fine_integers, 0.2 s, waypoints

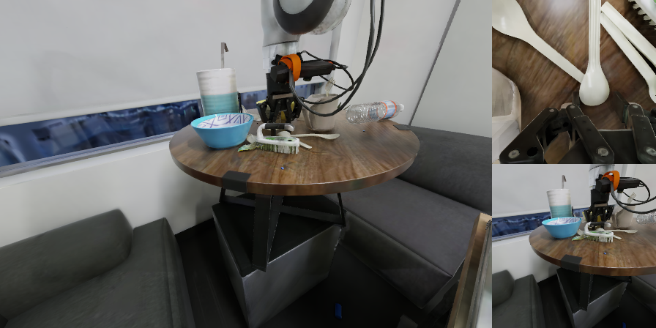R 533 132 12, 0 -5 -100, 30 95 -5, 46. Camera 184 489 168, 74 -47 -47, -57 -82 -7
53261,13194,1224,4827,30968,-790,4569

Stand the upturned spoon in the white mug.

52711,13020,727,4712,31137,-352,585
